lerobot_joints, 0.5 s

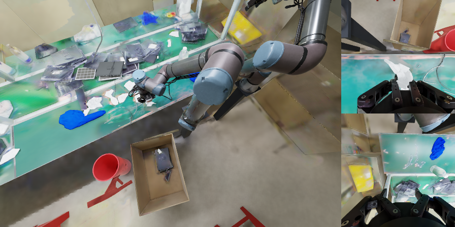R joints 46 -126 111 -93 -70 -40, 374 -321 1193, 46 3 -89, -1 100 3, 88. L joints 122 -94 137 -133 -89 33, 231 572 841, 0 0 -100, 0 100 0, 27. Camera -263 629 1728, 34 -17 -93, -46 -89 0
{"right_j1.pos": 45.6, "right_j2.pos": -125.9, "right_j3.pos": 111.1, "right_j4.pos": -93.5, "right_j5.pos": -70.1, "right_j6.pos": -40.4, "right_grip.pos": 100, "left_j1.pos": 121.7, "left_j2.pos": -94.0, "left_j3.pos": 137.1, "left_j4.pos": -132.8, "left_j5.pos": -89.5, "left_j6.pos": 32.7, "left_grip.pos": 31}

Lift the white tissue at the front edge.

{"right_j1.pos": 45.6, "right_j2.pos": -125.9, "right_j3.pos": 111.1, "right_j4.pos": -93.5, "right_j5.pos": -70.1, "right_j6.pos": -40.4, "right_grip.pos": 100, "left_j1.pos": 107.5, "left_j2.pos": -99.1, "left_j3.pos": 136.8, "left_j4.pos": -138.3, "left_j5.pos": -100.2, "left_j6.pos": 17.7, "left_grip.pos": 0}
